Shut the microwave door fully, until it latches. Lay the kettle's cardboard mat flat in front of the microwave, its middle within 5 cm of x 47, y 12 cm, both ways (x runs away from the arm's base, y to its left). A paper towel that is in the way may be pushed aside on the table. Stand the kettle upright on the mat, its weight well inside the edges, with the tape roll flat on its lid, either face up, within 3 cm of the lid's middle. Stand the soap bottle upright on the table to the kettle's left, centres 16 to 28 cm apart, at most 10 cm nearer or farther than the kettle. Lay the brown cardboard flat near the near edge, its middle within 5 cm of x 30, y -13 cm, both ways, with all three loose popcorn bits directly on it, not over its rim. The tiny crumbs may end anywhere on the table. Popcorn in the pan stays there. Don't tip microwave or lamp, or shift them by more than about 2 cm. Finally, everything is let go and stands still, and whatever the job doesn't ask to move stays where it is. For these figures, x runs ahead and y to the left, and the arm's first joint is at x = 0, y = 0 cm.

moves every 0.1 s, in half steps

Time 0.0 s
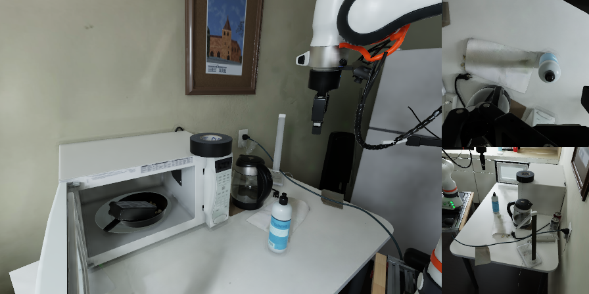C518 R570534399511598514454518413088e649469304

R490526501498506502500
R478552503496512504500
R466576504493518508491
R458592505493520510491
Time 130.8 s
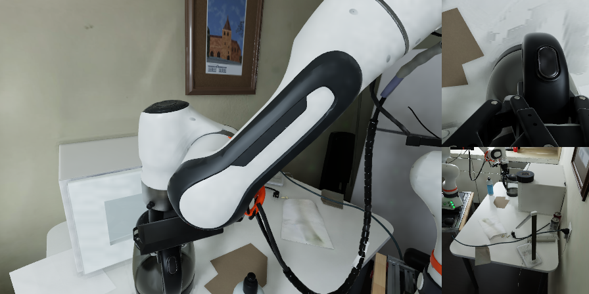C518 R473598346493599515408500462042e576474314

R501502508502500500460
R502502506
R502502506
R502502506
R502502506
R502478506
R502456506506500500490
R502432506508500503490
R502408506508500503490
R500386500508502505490
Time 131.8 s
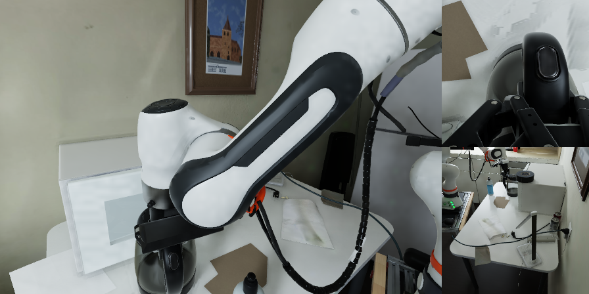C518 R473596349494598519408502461042e577473314

R497368492506502506490
R499380486504502506490
R503402484500502506490
R507426486
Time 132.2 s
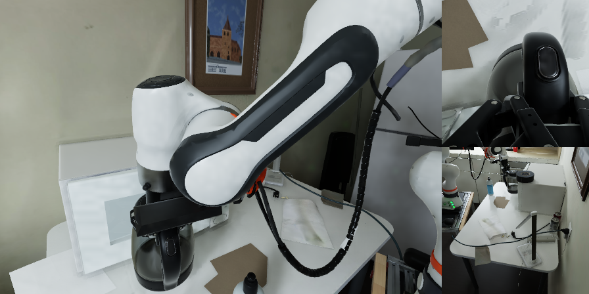C518 R472587348493598521408502461042e581471315

R509442489
R507448490
R507448490
R505450488
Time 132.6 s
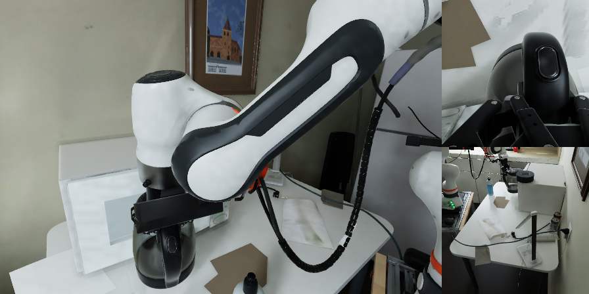C518 R472585348494597522407503462042e582470316

R503456490
R501468492
R500482496
R502498498
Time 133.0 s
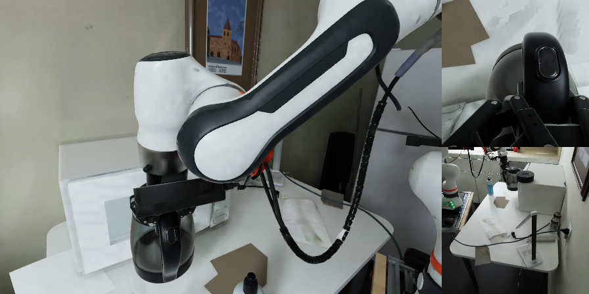C518 R472579347492597521407500462042e586468318

R502508498
R500510498
R496508500
R492504499
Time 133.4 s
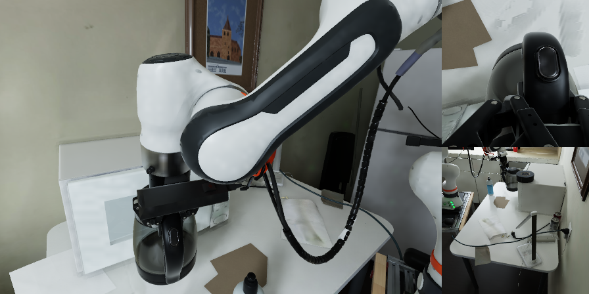C518 R474580347493598520407501462042e586468318

R490502501
R490500501
R519502511
R547502521502502502490
R551502519
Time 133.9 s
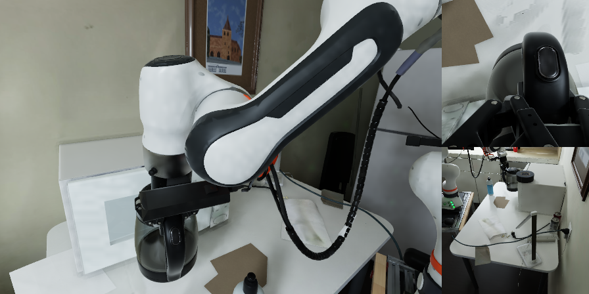C518 R475581349492597523407501463042e587467319

R575500519496504500490
R589496516492504501490
R599494516492506501490
R609494515492506501490
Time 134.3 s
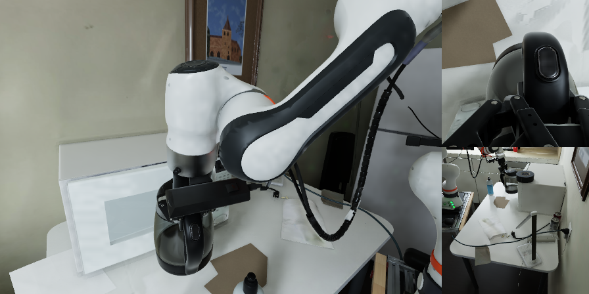C518 R486582354494597525406503465042e595464326

R614494511490506503490
R614494507490504503490
R614492501488506503490
R614490501488506501490
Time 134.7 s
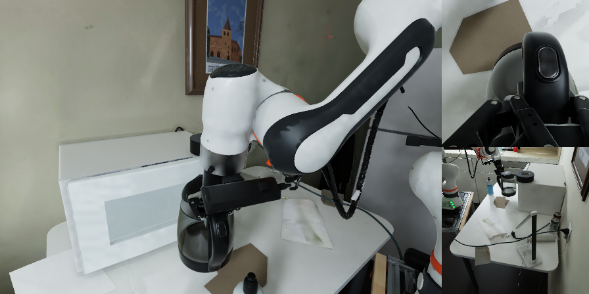C518 R500582357494597523405501468042e608462337

R614488499490508501490
R615488491492508499490
R615488483492510499490
R606488479494510500490
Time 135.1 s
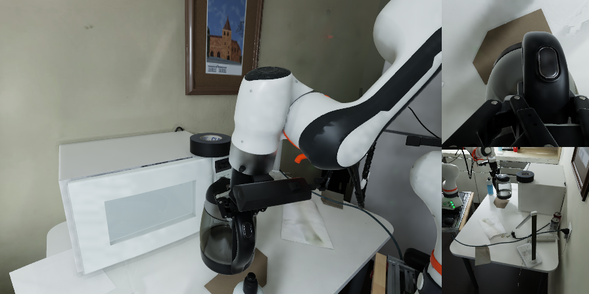C518 R515583357495598520404501473042e622463346

R594504478494508500490
R581518481496506500490
R559516488
R543526491
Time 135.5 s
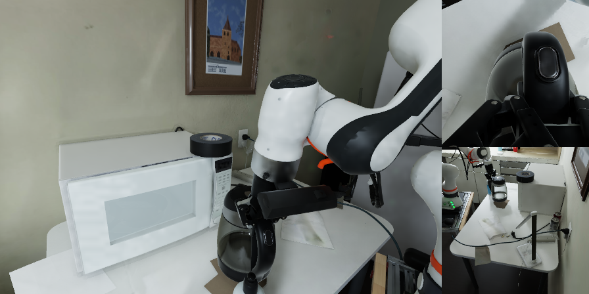C518 R526587355496598518403501476042e631465349

R526528494
R516530495
R512524497
R508526497
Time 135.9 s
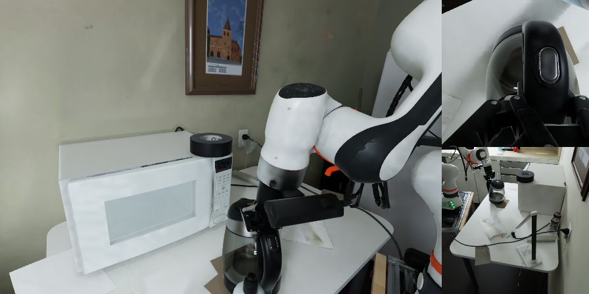C518 R527590354495598518403500476042e631465349

R508530501
R508536503
R510540505
R510546507
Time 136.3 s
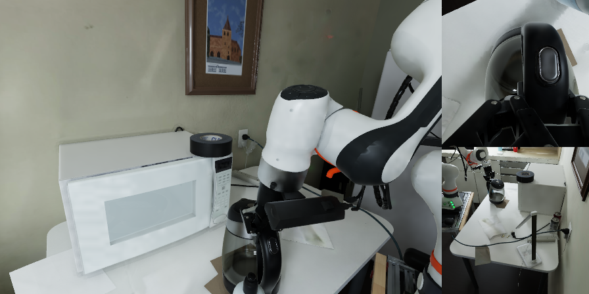C518 R527591353494598518403498476042e631465349

R511548509
R513550513
R515546517502500494523
R517542519502500494523
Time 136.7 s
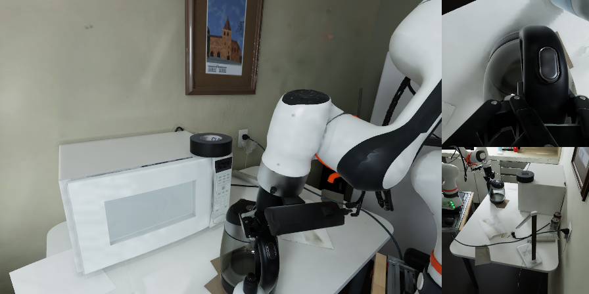C518 R526592352492598517403496475045e629464348

R521540521503502492523
R523536521503502492516
R521532521503502492507
R515526517502502494500
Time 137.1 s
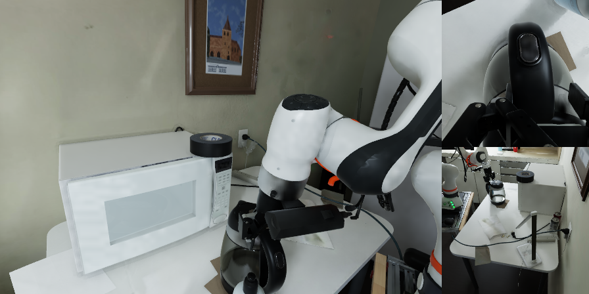C518 R527594352493598518403497475065e628464347

R515524517502502494500
R515524517502502494500
R515524517502502494500
R515524517502502494500
R515524517502502494500
R515524517502502494500
R515524517502502494500
R515524517502502494500
R515524517502502494500
R515524517502502494500
R515524517502502494500
R515524517502502494500
R515524517500502494500
R517524517500502494500
R518504505500502494500
R518486493500502494500
R521456485500502494500
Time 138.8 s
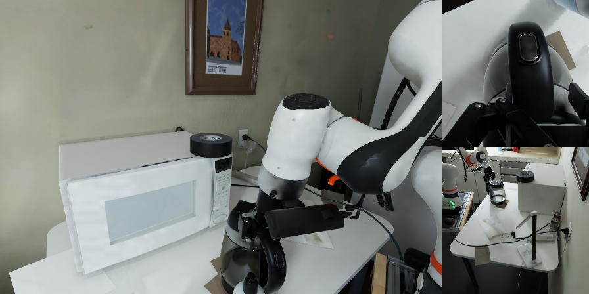C518 R526593352492598519403497475065e629464348

R523432477501502492500
R521406483498502494500
R521390489496500494500
R504396528493492490500
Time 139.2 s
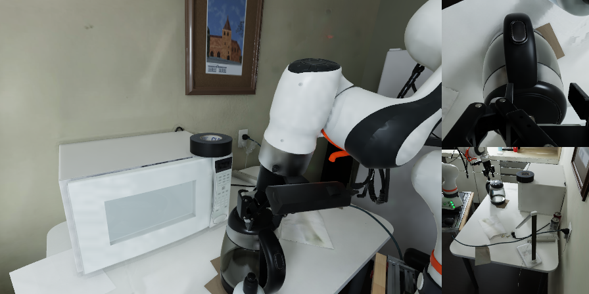C518 R524577351491597521403496475065e638466350

R490410559489480485500
R483436577489478483500
R479460577489478483500
R478476569489478481500
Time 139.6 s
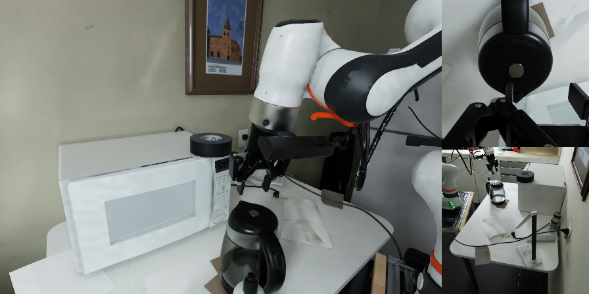C518 R519563363489598517406495466065e642468353

R487496545491482481500
R481496541493482482500
R475494541493482482500
R469488548491480479500
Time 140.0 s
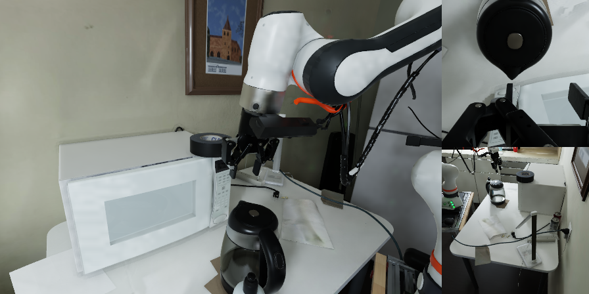C518 R514558373489598515409496459065e638467353

R476496537493482482500
R471492540493482482500
R467492542493482482500
R463486550493482482500
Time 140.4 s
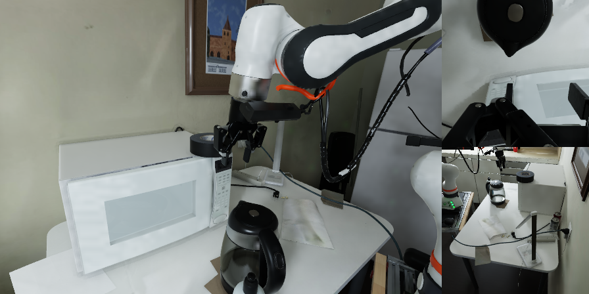C518 R509553381490599512412497453065e632466353

R471492538495486484500
R467490542495484484500
R463490544493482484500
R457486551493480484500
